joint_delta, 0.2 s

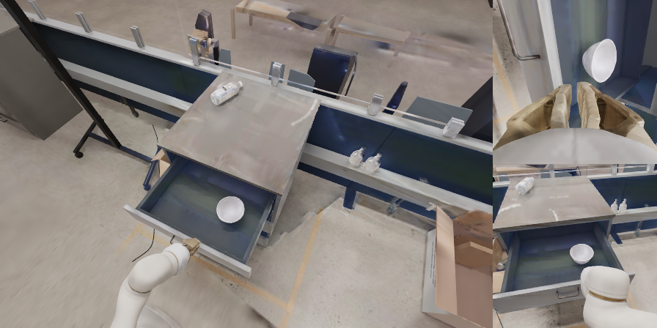R joints -19 -2 62 121 -50 35 -12, 465 -51 -60, 67 4 -74, 74 3 67, 6. Camera 391 -336 814, 46 32 -83, 57 -82 0

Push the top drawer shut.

R476469554580380479675494
